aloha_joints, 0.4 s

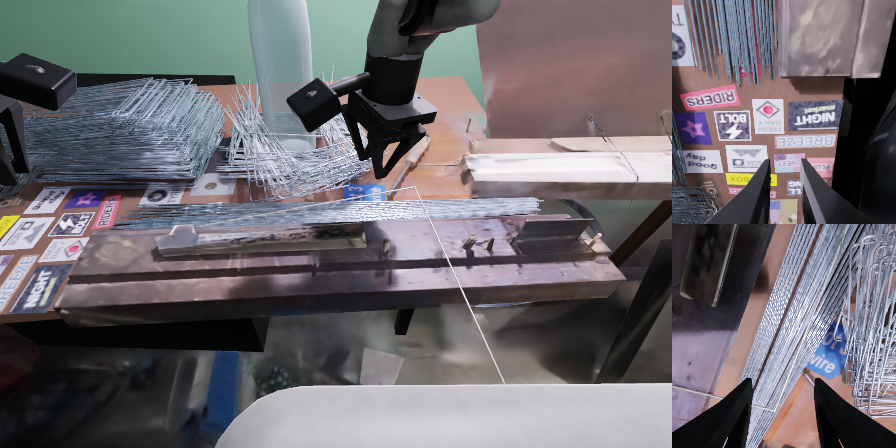R joints -104 38 -80 -111 26 34 -70, 417 8 119, 1 8 -100, 89 44 4, 39. L joints -103 93 -84 -104 10 6 -88, 352 402 155, 1 -1 -100, -100 -6 -1, 18. Torso joints 699. Base. Camera 64 59 369, 70 -1 -72, -1 -100 0
[-1.796, 1.630, -1.469, -1.823, 0.172, 0.097, -1.540, 0.20, -1.823, 0.662, -1.397, -1.931, 0.461, 0.589, -1.227, 0.43, 0.699, 0.000, 0.000, 0.000]

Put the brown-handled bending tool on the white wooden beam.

[-1.796, 1.630, -1.469, -1.823, 0.172, 0.097, -1.540, 0.22, -1.690, 0.732, -1.353, -1.740, 0.117, 0.098, -1.371, 0.44, 0.699, 0.000, 0.000, -0.001]
